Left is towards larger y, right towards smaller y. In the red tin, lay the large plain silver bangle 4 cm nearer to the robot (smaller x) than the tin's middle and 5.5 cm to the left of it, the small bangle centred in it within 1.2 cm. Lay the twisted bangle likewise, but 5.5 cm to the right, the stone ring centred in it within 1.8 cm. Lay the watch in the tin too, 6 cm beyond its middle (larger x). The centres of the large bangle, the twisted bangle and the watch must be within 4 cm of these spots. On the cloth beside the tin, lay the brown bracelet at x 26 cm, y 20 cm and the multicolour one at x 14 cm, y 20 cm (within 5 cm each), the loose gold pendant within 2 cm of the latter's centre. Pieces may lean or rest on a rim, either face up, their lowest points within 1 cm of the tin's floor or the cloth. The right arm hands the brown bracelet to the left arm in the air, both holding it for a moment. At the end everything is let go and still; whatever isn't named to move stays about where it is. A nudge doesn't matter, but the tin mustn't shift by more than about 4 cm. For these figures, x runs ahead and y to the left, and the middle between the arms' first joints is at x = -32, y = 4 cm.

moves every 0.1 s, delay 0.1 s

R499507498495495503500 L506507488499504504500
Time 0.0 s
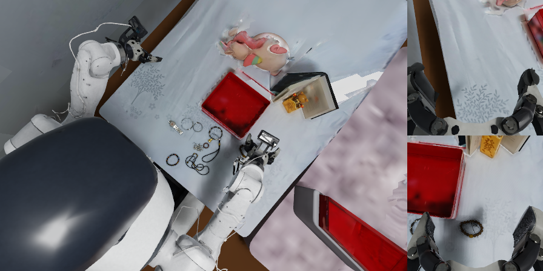C583 R560729274541560569586499449121e497720169 L449722371565557549560501420120e375715275

R499514496491490505500 L512513476498508508500
R503519494486485508500 L521521461497513512500
R502523493483481510500 L525526452496515515500
R506516495487486506475 L528529447496517516500
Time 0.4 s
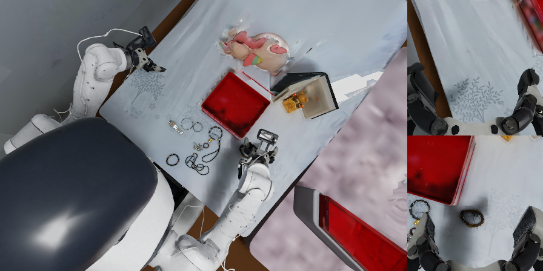C583 R558736272522574564594502466121e505719170 L454728360562568539549505413120e374714275

R506511497492492503475e534486494 L528527448496517516500e492494516
R501510498496495503460e528485488 L522520460497513512468e491493519
R502510496496497501468 L515515471499510509468
R500508498497497502460 L513513476499508508460
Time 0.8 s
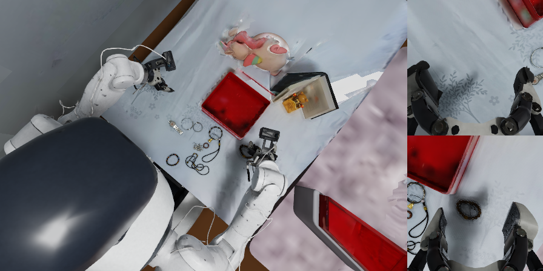C583 R559741271510581558597504476080e518714169 L463738342554581523529508405102e372713280

R499507499497497502464e517489494 L513513476498508508466e499494519
R500517495491491505469e530482497 L514512476498508507460e497492523
R500528491486484507484 L511513477499508508463
R503528491483482509494 L516518467497511510468
